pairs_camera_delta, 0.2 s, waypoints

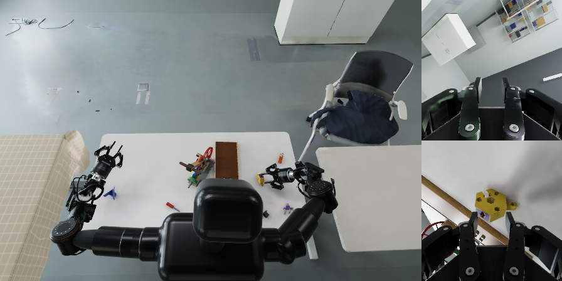R 300 207 1308, -60 22 77, 32 95 -2, 45. L -452 25 1150, 32 -80 51, -81 -51 -28, 33. Camera 1267, 2 -54 -84

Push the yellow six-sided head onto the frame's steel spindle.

R: position x=-6 y=-5 z=+3 rotation rx=+4.2 ry=-1.1 rz=-25.0 grip=-5 | L: position x=+0 y=+0 z=+0 rotation rx=-0.1 ry=+0.0 rz=+0.0 grip=+1
